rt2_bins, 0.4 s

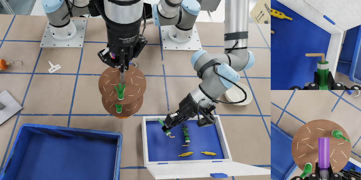R 567 6 409, 0 0 -100, -52 85 0, 15. L 660 182 127, 34 -52 -78, 26 -74 61, 18. Camera 878 10 813, -50 6 -86, 2 100 6

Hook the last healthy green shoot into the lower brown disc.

0 129 128 128 128 128 93 255 122 133 137 97 113 140 255
